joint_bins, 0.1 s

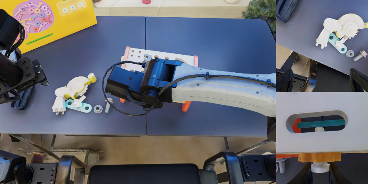R joints 71 125 114 -68 29 83, 224 13 122, 51 -1 -86, -22 -97 -12, 25. L joints -17 71 73 -82 0 -45, 209 336 191, 16 -5 -99, 46 -88 12, 80. Camera -71 52 670, 48 -3 -88, -4 -100 1

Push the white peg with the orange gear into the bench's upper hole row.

128 128 128 128 128 128 118 128 128 128 128 128 128 207
